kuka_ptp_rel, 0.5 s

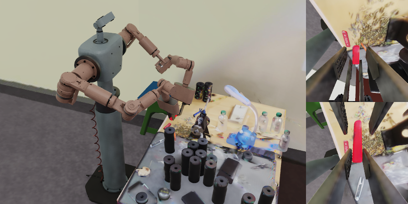R joints -24 94 27 -66 59 84 -9, 457 19 117, 12 32 -94, 94 -34 1, 20. L joints -143 -99 141 -68 -54 97 -129, 478 71 128, -14 -32 -94, 94 -33 -3, 38. Camera 869 -1475 1293, -28 78 -56, 94 34 0

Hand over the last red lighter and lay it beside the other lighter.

R: PTP_REL {A1 -0.06, A2 0.01, A3 0.10, A4 -0.02, A5 -0.09, A6 0.04, A7 -0.03}
R: GRIP(0.0)
L: PTP_REL {A1 -0.25, A2 0.52, A3 2.30, A4 0.99, A5 -1.48, A6 -2.09, A7 -0.41}
L: GRIP(0.0)
